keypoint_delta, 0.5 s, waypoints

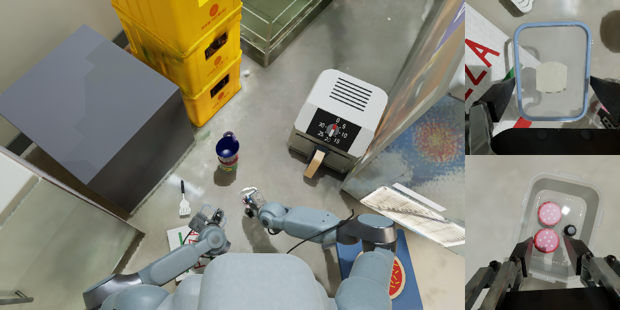R 70 1417 318, -21 93 31, 83 0 55, 43. L -98 1358 247, -8 91 40, 57 -29 77, 91. Camera 1449, -1 93 37, 100 1 0

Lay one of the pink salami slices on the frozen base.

R501504498505500503492500495 L500500500477512469523488531
